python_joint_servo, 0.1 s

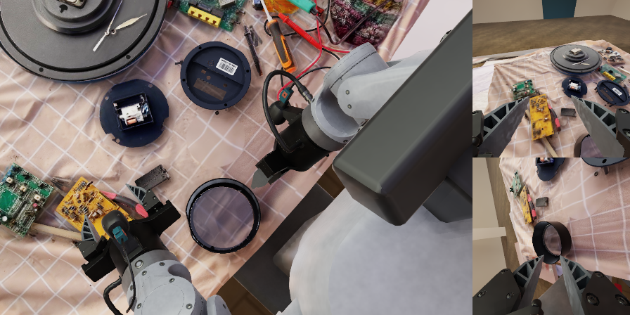R joints -112 -64 56 -87 70 34 -5, 144 -7 103, 11 64 -76, -14 -75 -65, 26. L joints 127 -56 -65 -107 -27 7 23, 268 174 189, 75 -11 -65, -15 -99 -2, 69. Camera 87 112 1139, 11 -11 -99, -73 -68 0
right.servo_j([-1.955, -1.124, 0.971, -1.521, 1.228, 0.590, -0.087])
right.gripper.move(0.026)
left.servo_j([2.211, -0.972, -1.135, -1.862, -0.466, 0.117, 0.401])
left.gripper.move(0.069)

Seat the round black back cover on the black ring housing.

right.servo_j([-2.079, -0.951, 1.071, -1.685, 1.296, 0.618, -0.061])
left.servo_j([2.024, -1.102, -1.043, -1.802, -0.474, 0.380, 0.434])
left.gripper.move(0.053)
